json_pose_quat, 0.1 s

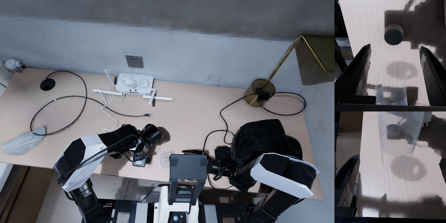R 188 -23 105, 18 92 -34, 98 -20 0, 89. L 215 152 82, 0 -1 -100, 100 -10 0, 54. Camera 37 48 902, 44 0 -90, 1 -100 1
{"right": {"position": [0.188, -0.023, 0.105], "rotation": [0.365, -0.633, -0.518, -0.445], "gripper": 0.089}, "left": {"position": [0.215, 0.152, 0.082], "rotation": [0.003, 0.740, 0.672, -0.001], "gripper": 0.054}}

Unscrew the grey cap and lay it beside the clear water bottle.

{"done": true}
